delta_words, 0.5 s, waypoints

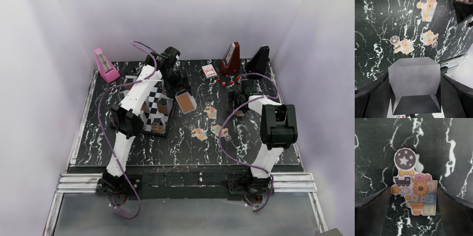R 297 934 576, -4 84 55, 100 1 5, 72. L 6 755 537, 44 89 12, 88 -46 11, 62. Camera 956, -3 88 48, 100 3 0

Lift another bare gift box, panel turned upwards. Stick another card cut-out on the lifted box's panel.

R left 70 up 108 near 95 tipaway 6 ccw 12 tipleft 1 close 4 L right 82 down 85 near 99 tipnear 35 ccw 8 tipleft 3 close 4
